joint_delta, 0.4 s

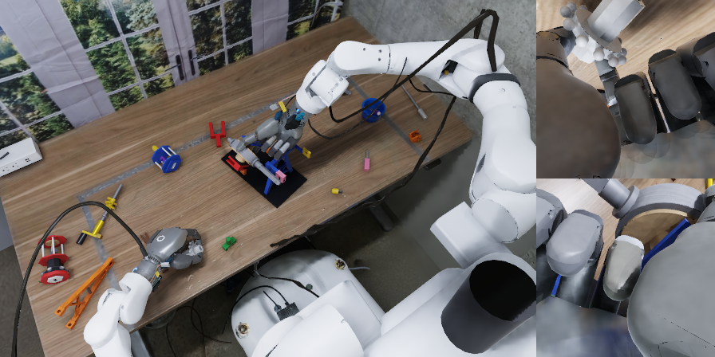R joints 28 -52 -86 -109 141 -47 -46, 479 32 243, -19 91 -37, -9 36 93, 77, tips -69 -111 238, -70 -206 237, -24 -130 145, -1 -129 144, 15 -132 138. L joints 65 60 8 -82 25 -50 -10, 401 249 38, -15 -42 -90, 94 -34 0, 20, tips -53 154 220, -54 183 220, -26 152 124, -7 162 127, 13 158 114. Camera -15 290 1093, 42 -27 -87, -54 -84 0

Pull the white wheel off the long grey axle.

R500500500500500500500458t500500500i500500500 L494494506510510495506480i500500500
